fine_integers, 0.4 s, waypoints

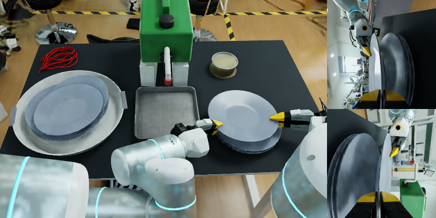R 629 -369 77, 23 93 -27, 13 25 96, 3. L 603 -173 80, 46 -84 -28, -20 21 -96, 3. Camera 57 38 845, 63 -2 -78, -2 -100 1
62888,-36897,7711,3787,23944,18254,309,60253,-17342,7980,-6577,22371,-17043,336

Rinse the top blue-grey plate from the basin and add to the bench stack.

62739,-37770,7448,3858,23993,18270,0,60286,-18124,7499,-6648,22399,-16922,0
